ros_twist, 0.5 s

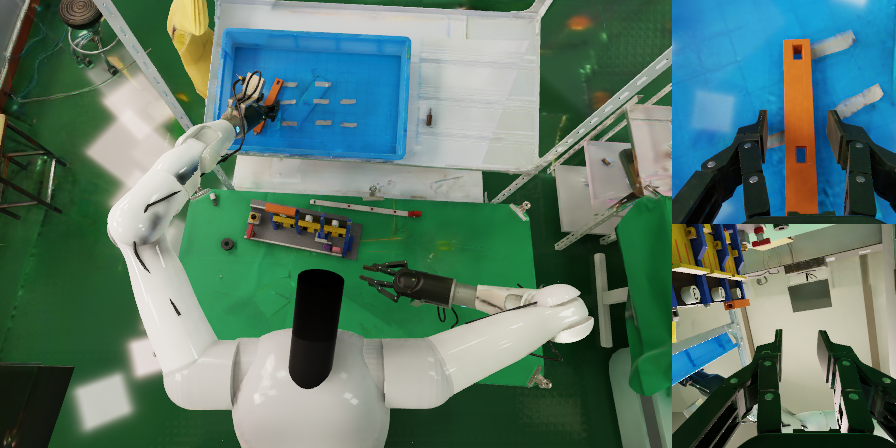R 246 -134 239, 27 92 -28, -93 32 18, 27. L 758 147 308, 74 -25 -63, -38 -92 -8, 46. Camera 40 -42 1347, 30 -1 -95, -1 -100 1

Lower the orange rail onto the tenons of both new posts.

right_twist: {linear: {x: 0.000, y: 0.000, z: 0.000}, angular: {x: 0.00, y: 0.00, z: 0.00}}
right_gripper: {position: 0.027}
left_twist: {linear: {x: 0.000, y: -0.001, z: -0.001}, angular: {x: -0.01, y: -0.01, z: 0.02}}
left_gripper: {position: 0.001}
